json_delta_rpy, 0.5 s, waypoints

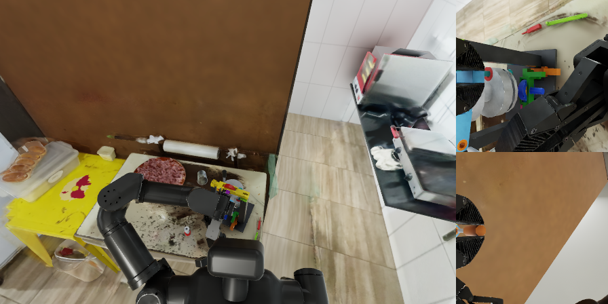R 357 118 275, 76 32 56, -24 -66 71, 13. L 387 21 285, 47 -16 -86, 34 94 1, 14. Camera -121 26 1207, 68 1 -73, 4 -100 2

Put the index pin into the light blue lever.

{"right": {"position": {"x": 0.0, "y": 0.0, "z": -0.2}, "grip": 0.00}, "left": {"position": {"x": 10.6, "y": -3.6, "z": -0.8}, "rotation": {"roll": 0.0, "pitch": 0.1, "yaw": 0.0}, "grip": 0.00}}
